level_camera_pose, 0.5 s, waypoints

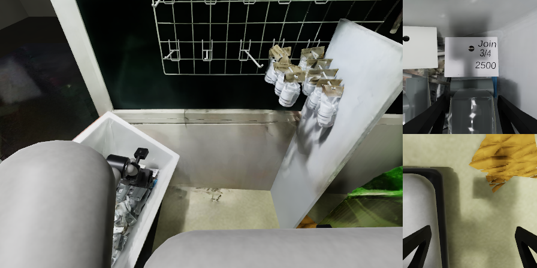R 364 732 128, 9 99 14, 100 -9 2, 89. L -245 706 430, 13 93 36, 98 -5 -21, 55. Base. Camera 1012, -2 72 70, 100 2 0
R591683282509599514600491502089 L439677357513593536598495479055 B500500500

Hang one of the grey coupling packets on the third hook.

L439677358513593536598494479053
